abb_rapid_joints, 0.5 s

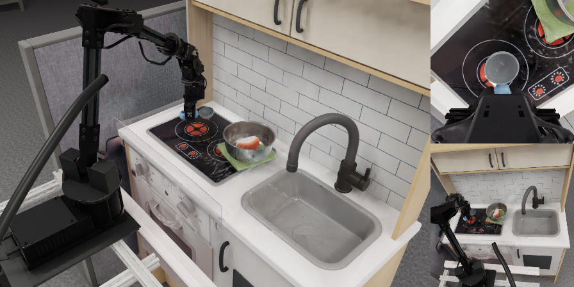R joints 22 18 15 1 56 59, 312 127 121, 0 0 -100, -61 -79 0, 21. Camera -184 -579 658, 51 63 -59, 78 -63 0
MoveAbsJ [22.0,18.5,14.9,1.4,55.6,58.6], vmax, fine, tool0;
g_MoveTo 21.3;

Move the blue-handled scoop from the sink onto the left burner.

MoveAbsJ [23.6,23.2,13.8,1.4,51.4,59.5], vmax, fine, tool0;
g_MoveTo 0.0;
